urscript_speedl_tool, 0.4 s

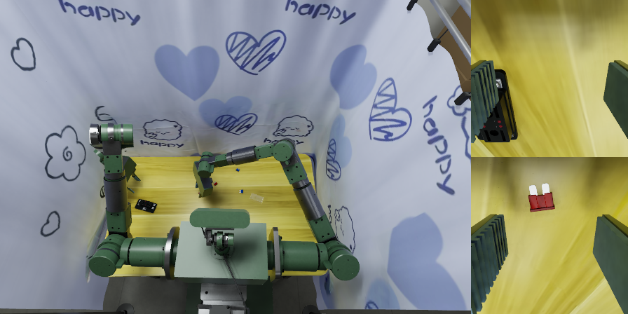R -184 1199 508, -23 97 -12, 36 -3 -93, 51. L -509 1186 532, 17 99 -4, 28 0 96, 61. Camera 1252, 0 86 50, 100 1 0

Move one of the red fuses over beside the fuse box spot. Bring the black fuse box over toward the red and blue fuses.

speedl(in_tool([-0.024, -0.010, 0.028, -0.01, -0.06, -0.27]), a=5) # right
rq_move(107) # right
speedl(in_tool([0.000, 0.000, 0.000, 0.00, 0.00, 0.00]), a=5) # left
rq_move(75) # left
